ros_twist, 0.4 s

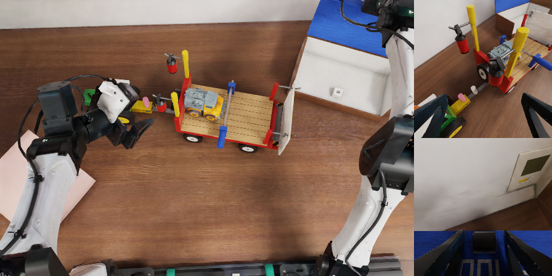R 614 -418 267, 79 -31 -53, -38 -93 -1, 47. L 370 168 204, 57 -66 -49, -78 -62 -6, 89. Camera 23 28 898, 36 -2 -93, -4 -100 0

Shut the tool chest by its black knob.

right_twist: {linear: {x: 0.000, y: 0.000, z: 0.000}, angular: {x: 0.00, y: 0.01, z: 0.00}}
right_gripper: {position: 0.042}
left_twist: {linear: {x: 0.025, y: 0.077, z: -0.018}, angular: {x: 0.07, y: 0.25, z: 0.67}}
left_gripper: {position: 0.090}
